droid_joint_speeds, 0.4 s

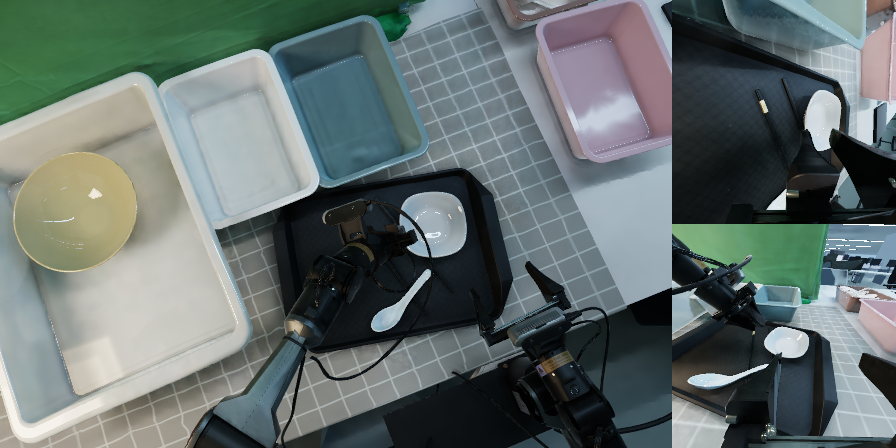R joints 6 -1 2 -6 21 2, 177 -284 132, 95 7 -32, 10 -99 7, 100. L joints -50 120 -91 -16 31 -40, 324 -146 85, 25 -57 -78, -12 -82 56, 32. Camera 217 0 982, 17 -7 -98, -34 -94 0

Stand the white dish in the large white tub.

[0.00, 0.00, 0.00, 0.00, 0.00, 0.00, 0.00, -0.01, 0.01, -0.01, 0.02, 0.01, -0.03, 0.68]
